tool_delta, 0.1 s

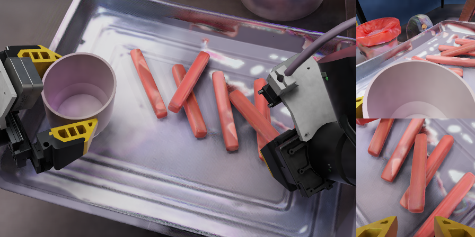R 97 529 257, -33 80 50, 84 1 54, 31. L -155 494 312, 85 21 48, 47 14 -87, 84. Camera 845, -5 87 49, 100 6 0

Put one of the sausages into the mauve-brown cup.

R513502495497497503499 L508497512499508524490
